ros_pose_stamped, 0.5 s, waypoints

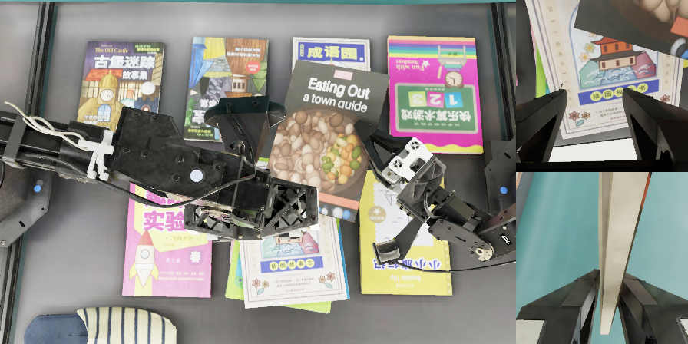R 47 -130 192, 69 72 -10, -6 19 98, 8. L -78 4 200, 0 -16 -99, 3 -99 16, 39. Camera -169 0 809, 25 2 -97, 2 -100 -2
right_pose: {position: {x: 0.0470, y: -0.1304, z: 0.1922}, orientation: {x: 0.215, y: 0.710, z: 0.597, w: 0.305}}
right_gripper: {position: 0.0084}
left_pose: {position: {x: -0.0783, y: 0.0037, z: 0.2005}, orientation: {x: 0.997, y: 0.016, z: -0.002, w: 0.081}}
left_gripper: {position: 0.0392}

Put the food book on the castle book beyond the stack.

right_pose: {position: {x: 0.1029, y: -0.1222, z: 0.2225}, orientation: {x: 0.219, y: 0.722, z: 0.551, w: 0.356}}
right_gripper: {position: 0.0000}
left_pose: {position: {x: -0.0782, y: 0.0220, z: 0.1989}, orientation: {x: 0.997, y: 0.018, z: -0.001, w: 0.077}}
left_gripper: {position: 0.0381}
